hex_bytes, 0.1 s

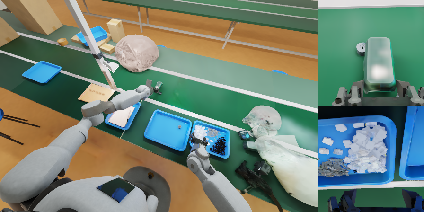R 259 790 237, 30 71 64, -90 0 43, 69. L -37 882 722, 31 69 66, 91 -1 -41, 50. Camera 922, -1 86 51, 100 2 0

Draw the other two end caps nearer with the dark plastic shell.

80080080080080080050281F7DF81E7FF7FC7F1C1D
